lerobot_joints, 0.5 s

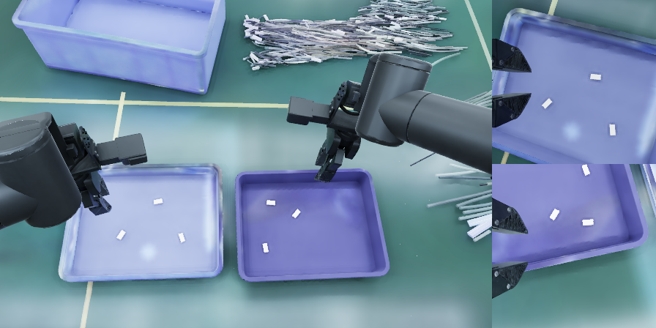R joints -97 -36 121 -80 -47 41 52, 501 -224 103, -12 12 -99, 97 -20 -14, 36. L joints -74 52 -87 -116 10 78 -61, 421 249 129, 0 0 -100, -96 -28 0, 29. Camera 160 -8 872, 42 -5 -91, -3 -100 4
{"right_j1.pos": -97.0, "right_j2.pos": -36.3, "right_j3.pos": 121.2, "right_j4.pos": -79.6, "right_j5.pos": -47.2, "right_j6.pos": 40.6, "right_j7.pos": 52.1, "right_grip.pos": 33, "left_j1.pos": -73.9, "left_j2.pos": 52.3, "left_j3.pos": -87.2, "left_j4.pos": -116.0, "left_j5.pos": 10.2, "left_j6.pos": 78.2, "left_j7.pos": -61.3, "left_grip.pos": 27}

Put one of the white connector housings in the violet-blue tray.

{"right_j1.pos": -96.4, "right_j2.pos": -41.6, "right_j3.pos": 117.1, "right_j4.pos": -84.2, "right_j5.pos": -57.5, "right_j6.pos": 53.1, "right_j7.pos": 42.0, "right_grip.pos": 33, "left_j1.pos": -70.1, "left_j2.pos": 40.6, "left_j3.pos": -88.4, "left_j4.pos": -104.1, "left_j5.pos": 8.5, "left_j6.pos": 74.5, "left_j7.pos": -58.0, "left_grip.pos": 26}
